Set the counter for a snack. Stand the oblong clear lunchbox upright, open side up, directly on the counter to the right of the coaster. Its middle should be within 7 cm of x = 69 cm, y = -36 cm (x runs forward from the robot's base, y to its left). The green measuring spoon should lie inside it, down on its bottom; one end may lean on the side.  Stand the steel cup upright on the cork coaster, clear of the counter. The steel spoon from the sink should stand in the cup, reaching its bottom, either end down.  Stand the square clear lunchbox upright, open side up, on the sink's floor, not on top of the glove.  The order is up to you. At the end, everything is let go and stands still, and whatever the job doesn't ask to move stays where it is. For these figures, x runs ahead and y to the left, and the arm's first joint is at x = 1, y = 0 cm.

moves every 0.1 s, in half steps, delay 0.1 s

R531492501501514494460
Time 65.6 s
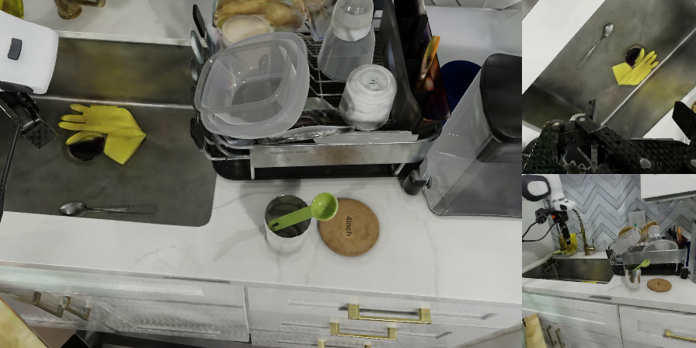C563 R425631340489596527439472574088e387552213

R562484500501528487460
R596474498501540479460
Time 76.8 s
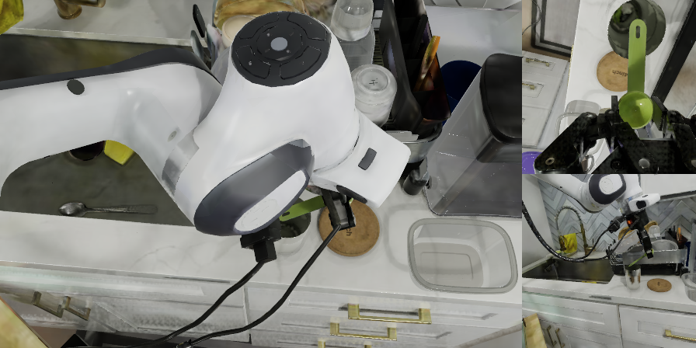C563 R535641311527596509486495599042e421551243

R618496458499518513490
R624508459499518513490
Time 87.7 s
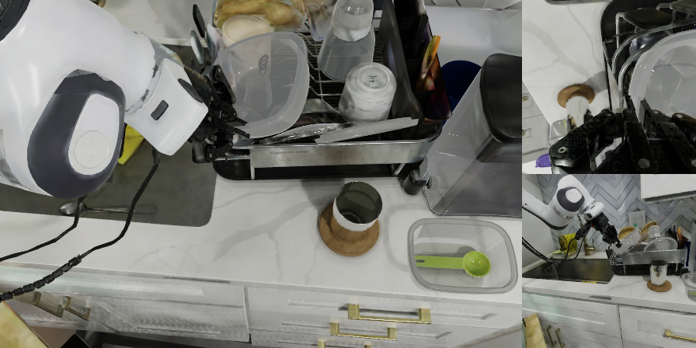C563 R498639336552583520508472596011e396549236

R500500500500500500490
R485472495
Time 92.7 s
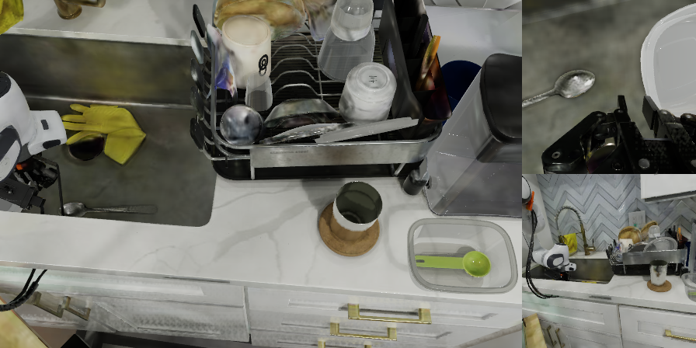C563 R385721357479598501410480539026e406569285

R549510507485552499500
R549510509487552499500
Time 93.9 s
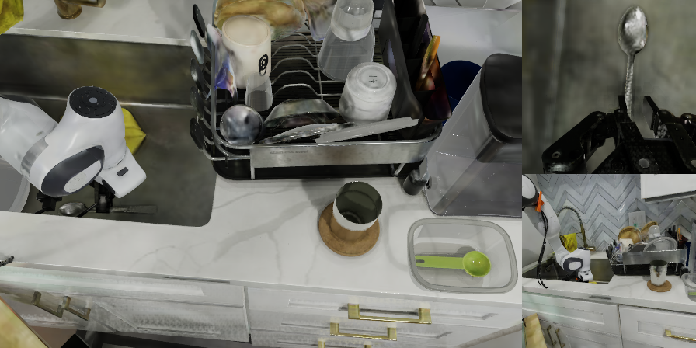C563 R423732348480598494499505600026e412574290

R506532501
R501514504
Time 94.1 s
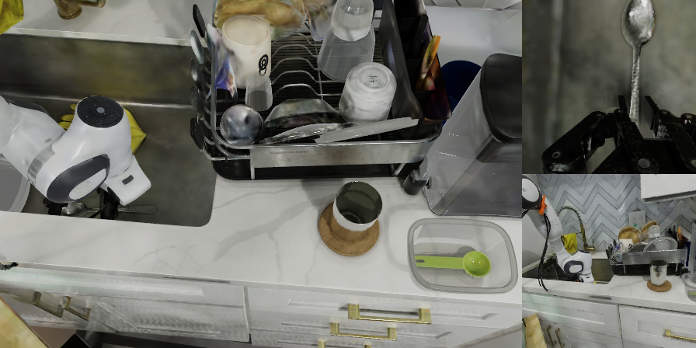C563 R424735348480598494499506600026e412576291

R500504502
R497498503
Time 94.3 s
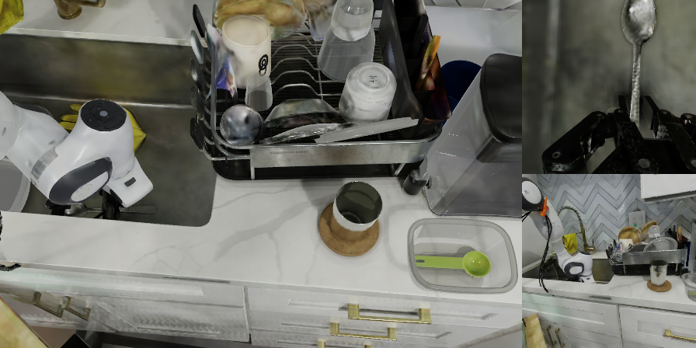C563 R424736348480598495499505600026e413577292

hold
hold
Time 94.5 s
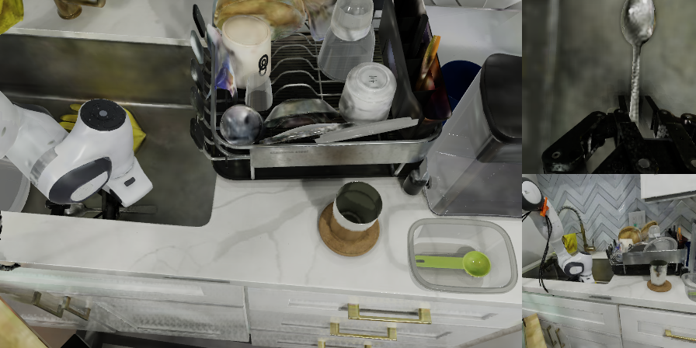C563 R424736348480598495499505600026e413577292

hold
hold
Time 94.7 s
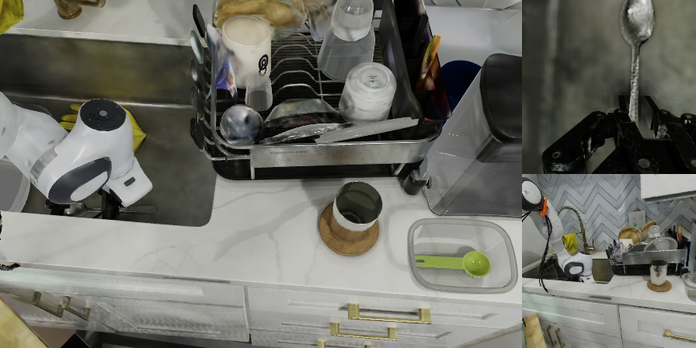C563 R424736348480598495499505600026e413577292

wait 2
R502502501500502500500
R505504503
R504508501
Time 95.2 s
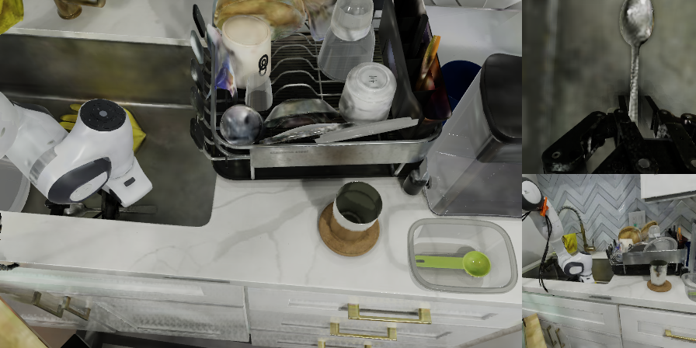C563 R424736348479598495500505600026e413577292

R502510501
R500510502
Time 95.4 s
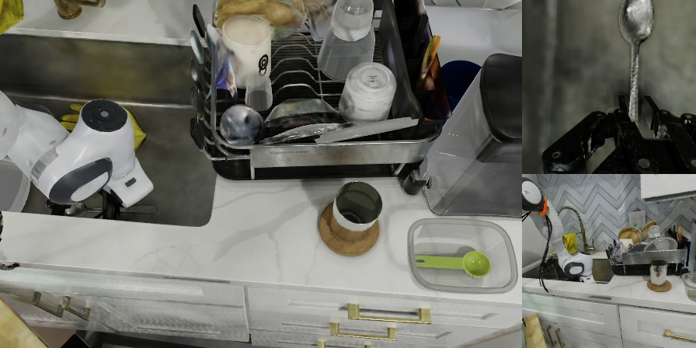C563 R424737348479598495500505600026e413577292

R501508504
R500508502
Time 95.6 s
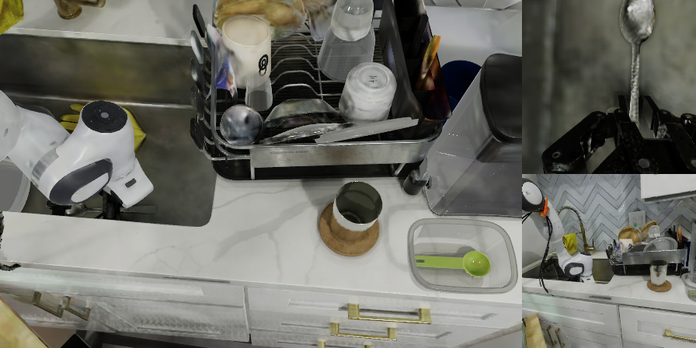C563 R424737348480598495500505600026e413577293

R500510502
R500510502
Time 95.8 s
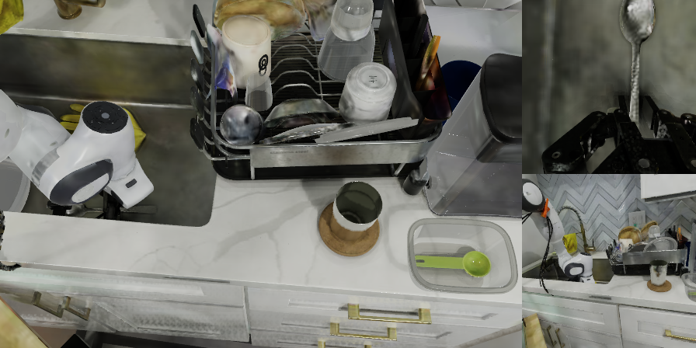C563 R424738348480598495500505600026e413578293

R501510504
R500508502
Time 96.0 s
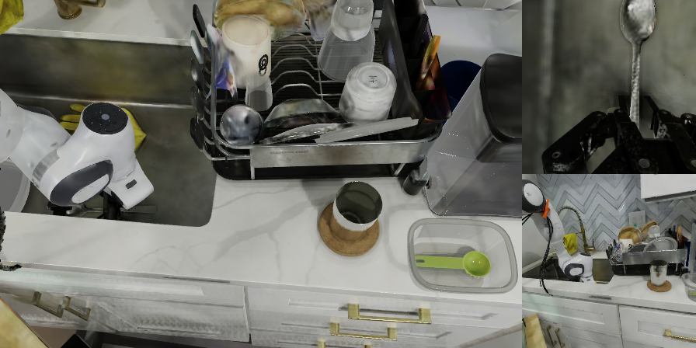C563 R424738348480598495500505600026e414578293

R500500500
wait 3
R500500500500500500474
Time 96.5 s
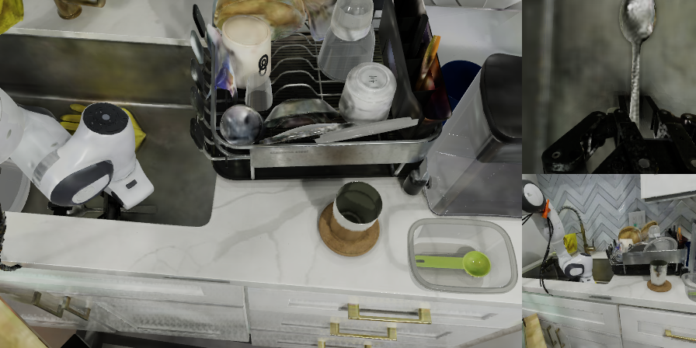C563 R424738348479598495500505600026e414578293

R500500500500500500474
R500500500500500500477
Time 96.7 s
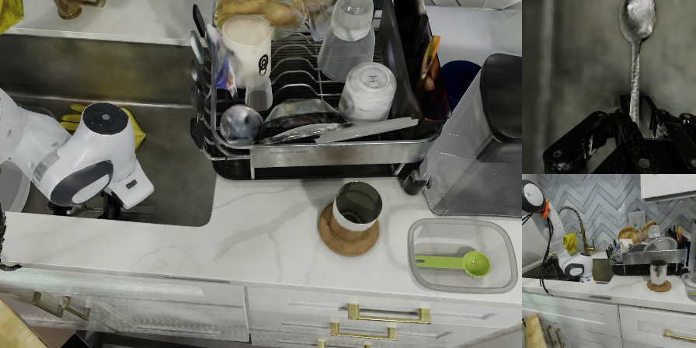C563 R424738348479598495500505600018e414578293

R500500500500500500487
R500500500500500500489
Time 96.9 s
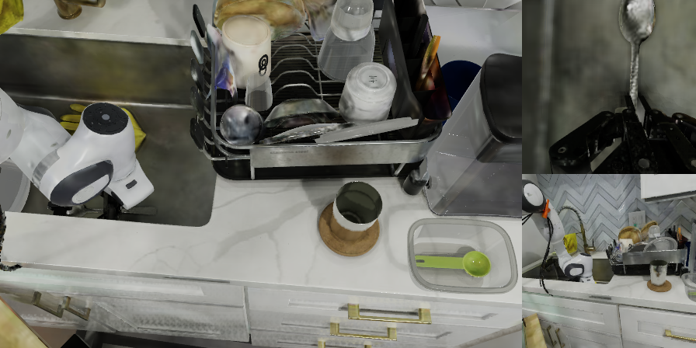C563 R424738348479598495500505600011e414578293

R500500500500500500489
R494466501500500500489
R490434502
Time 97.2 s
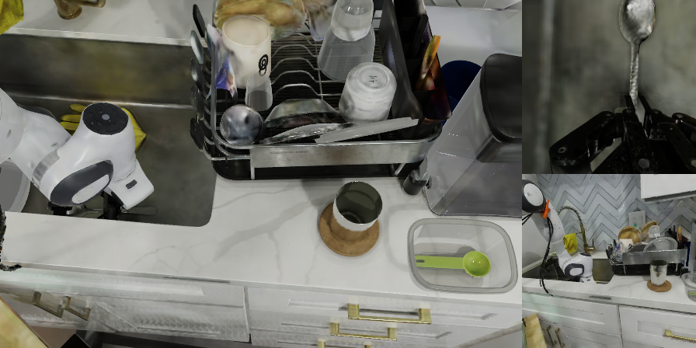C563 R424738348480598495500505600011e413577292

R488388501497500497490
R489372496497500495490
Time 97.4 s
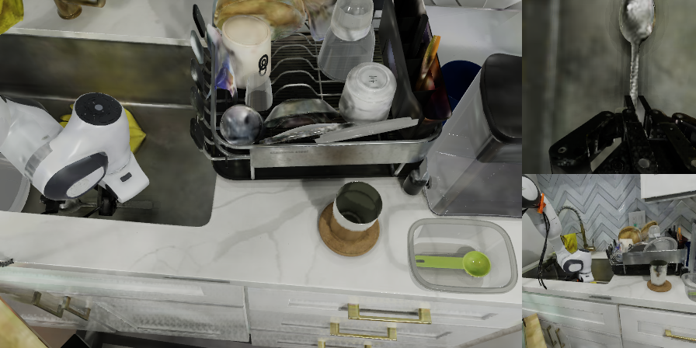C563 R423729349480598496500504600011e412572288

R492368494497500488490
R496372491501500485490
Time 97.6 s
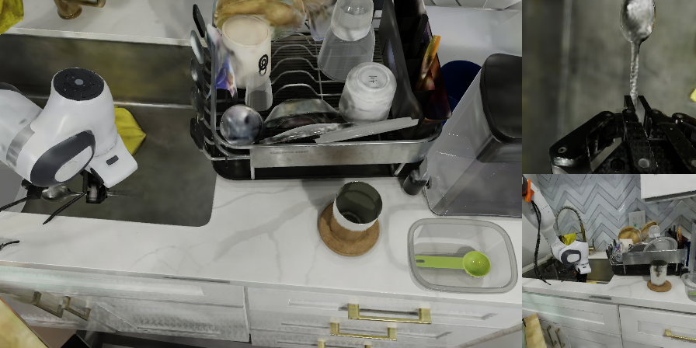C563 R421715350482598495500505600011e409564278

R502374489500498482490
R504372489500498482490
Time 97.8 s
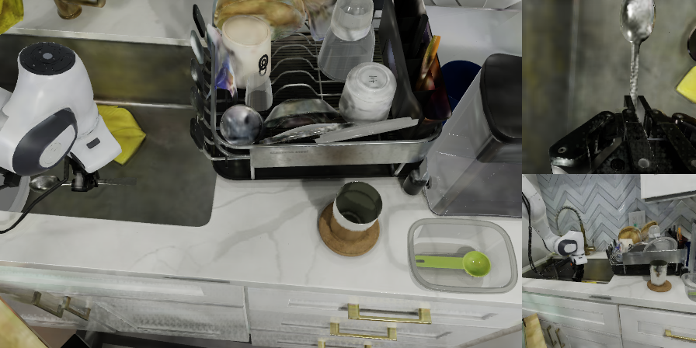C563 R421701349488599496500504600011e407557268

R517372486499500480490
R527374482499500478490
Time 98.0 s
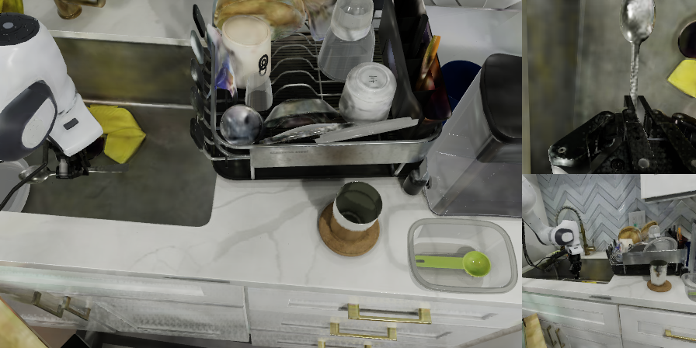C563 R422684348496600497499503600011e408552254

R546380475500498473490
R555384473501498471490
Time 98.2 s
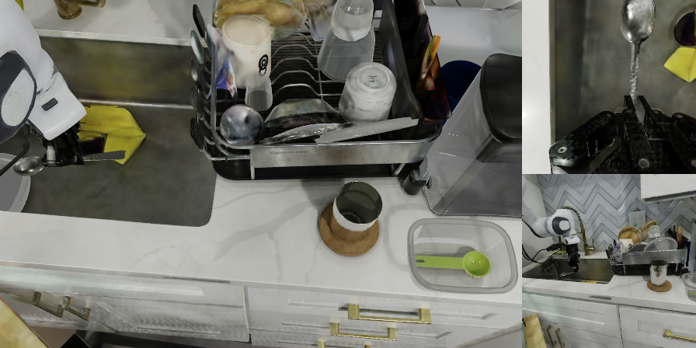C563 R425674346503600497499503600011e409550245

R570394467501498469490
R578402463501498467490
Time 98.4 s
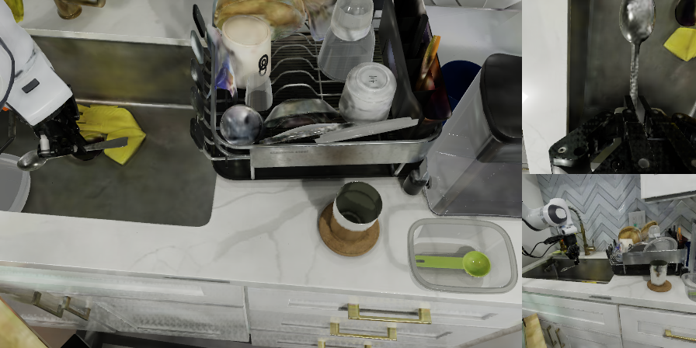C563 R433659343517599498498502600011e409549234

R584406462503498467490
R586408462503498467490
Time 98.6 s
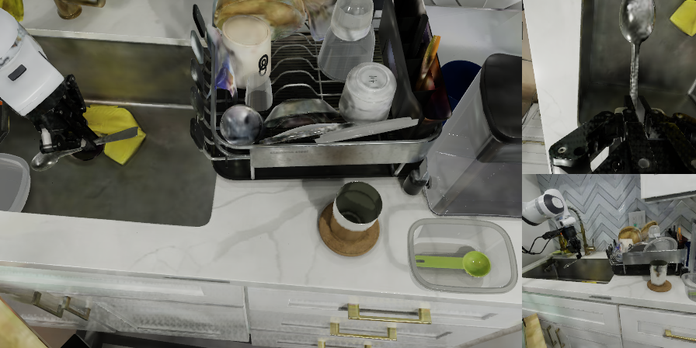C563 R440651340526597499497502600011e409549228

R591414460503498467490
R596420461501498467490
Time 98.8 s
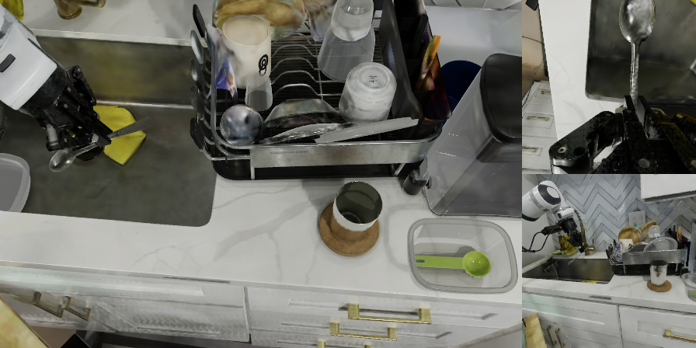C563 R450641336538593501496501600011e408549221

R602430462501498471490
R606434463502498473490
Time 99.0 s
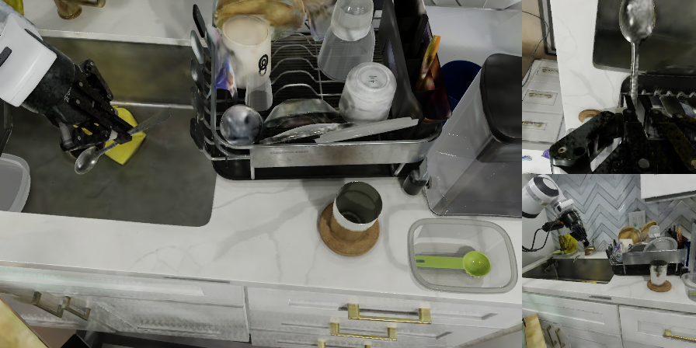C563 R460633332548588501496501600011e406550216

R613446464502496475490
R615454465502496475490
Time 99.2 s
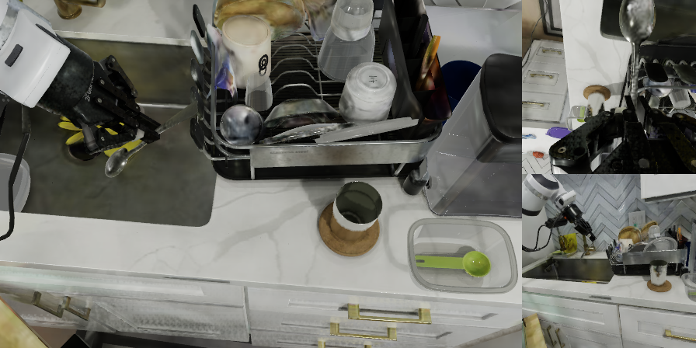C563 R472626328557582502495501600011e405550212

R621466466503498479490
R624474467502498481490
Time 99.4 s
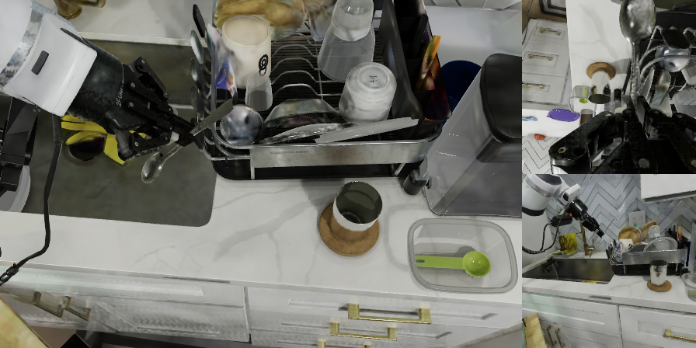C563 R488620323565576504494500600011e404551210

R627484471500498482490
R629490474500498484490
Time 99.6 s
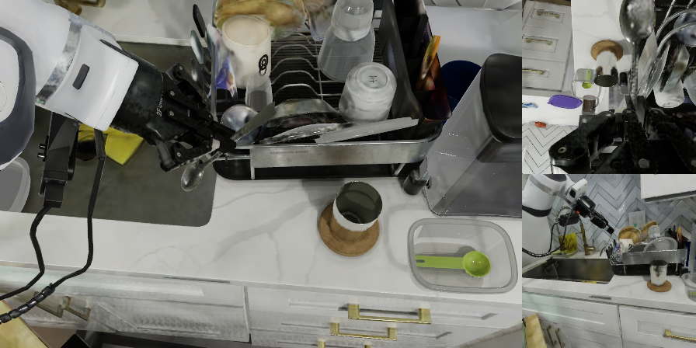C563 R501618319570571505493500600011e404551211

R616492479501498485490
R606490479501498487490
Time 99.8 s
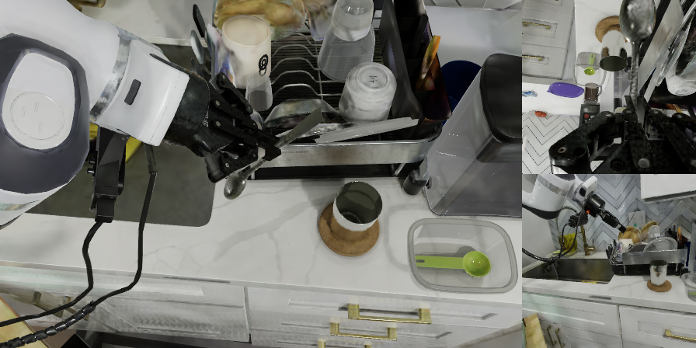C563 R511618317573568505493501600011e404550214

R569494488502498491490
R548498493501500494490
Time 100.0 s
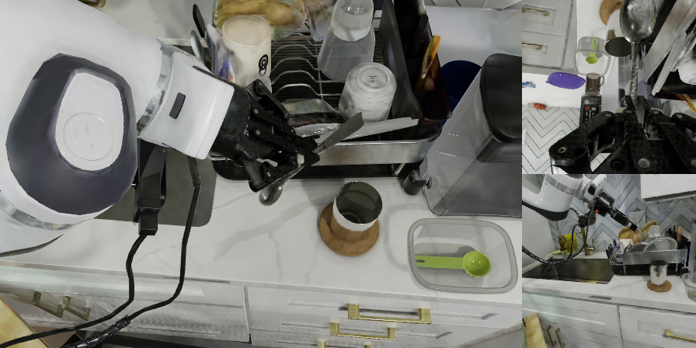C563 R520617315575565506492500600011e406550216

R520498497
R508498500
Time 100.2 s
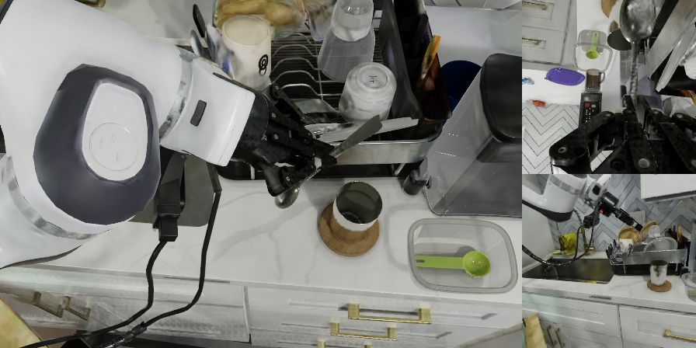C563 R524617314577564506492501600011e407549218

hold
hold
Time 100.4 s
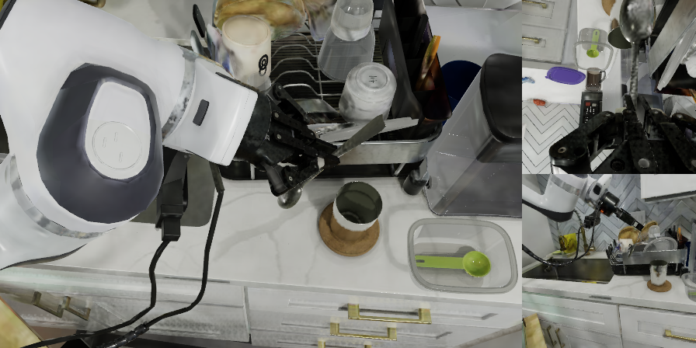C563 R524617314577564506492500600011e407549219

hold
R536496506501500496490
R572494510502498489490
R606500514503498485490
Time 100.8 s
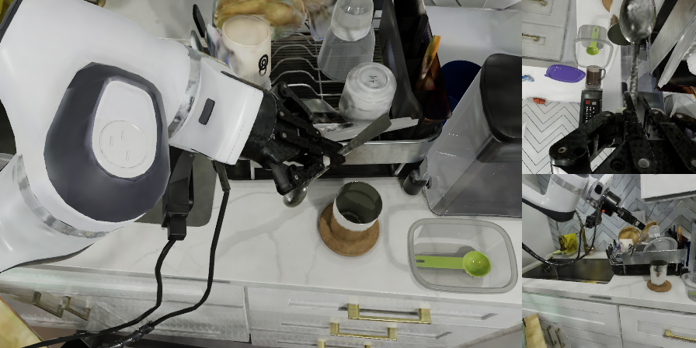C563 R531616315579561506492500600011e409549223

R612506515502498483490
R578538511501498487490
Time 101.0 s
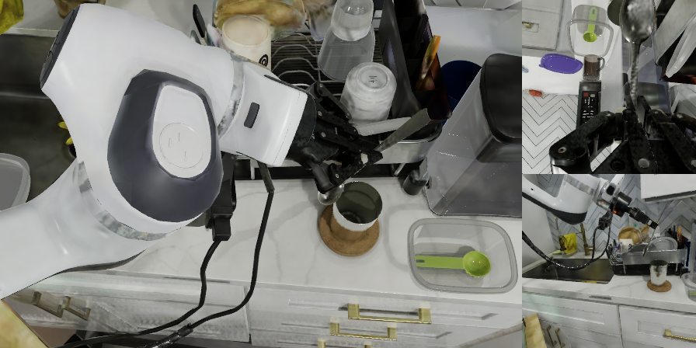C563 R540617316581558507491500600011e412549228

R543570507501500494490
R507594503
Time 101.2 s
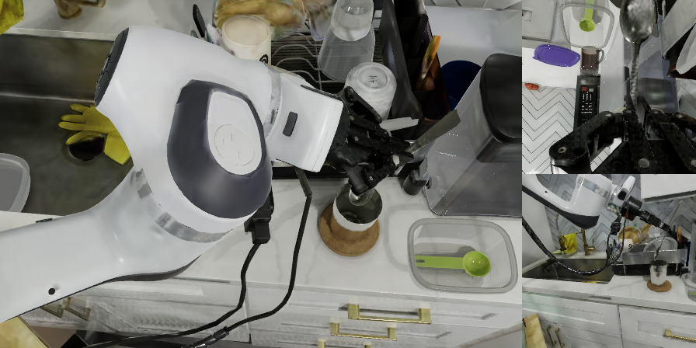C563 R547622317583555508491500600011e417550236

R502590501
R500576500
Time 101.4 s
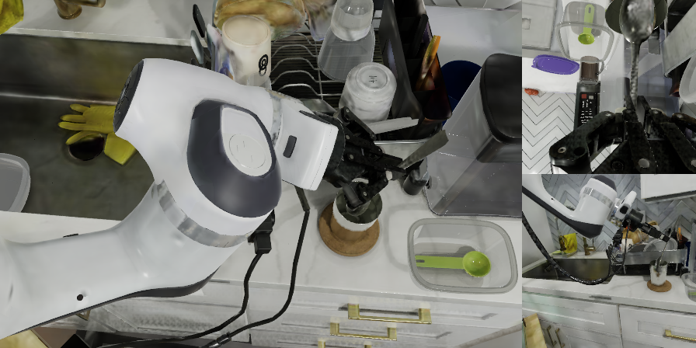C563 R547632317583555507491501600011e419551240

R502556500
R504534501
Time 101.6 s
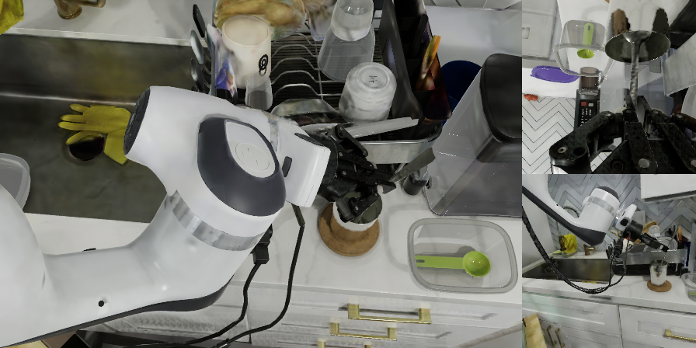C563 R547640317583555507491500600011e422552244

R504530501
R504516501
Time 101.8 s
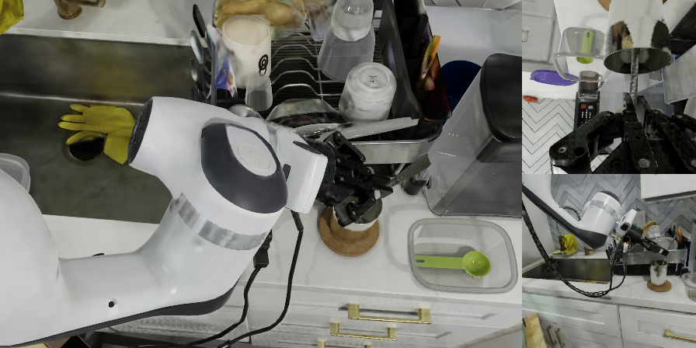C563 R547644317583555507491500600011e423552246

hold
hold
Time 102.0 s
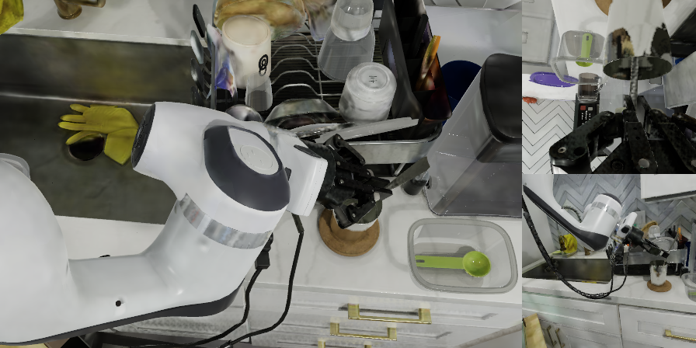C563 R547645317584554507491500600011e423552247

hold
R500498500500500500534
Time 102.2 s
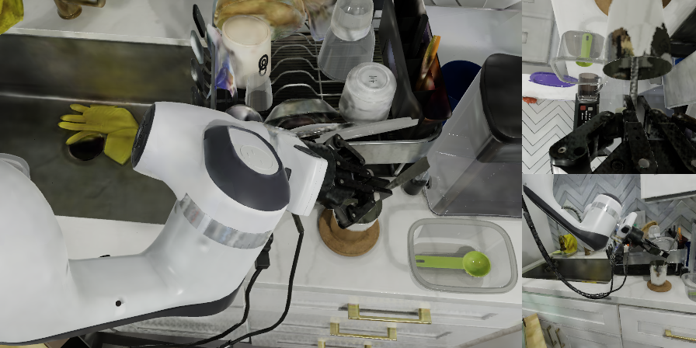C563 R547645317584554507491500600011e423552247

R500498500500500500534
R500498500500500500532
